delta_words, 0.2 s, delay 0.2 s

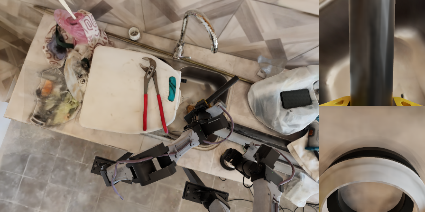R 352 813 -154, 0 100 2, 79 1 -62, 76. L 232 828 119, 26 62 74, 74 37 -57, 27. Camera 858, 0 99 13, 100 0 0

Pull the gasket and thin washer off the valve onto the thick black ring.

R left 9 down 16 near 10 tipnear 2 tipleft 1 close 5 L left 25 down 76 away 2 tipnear 7 cw 3 tipright 1 close 27
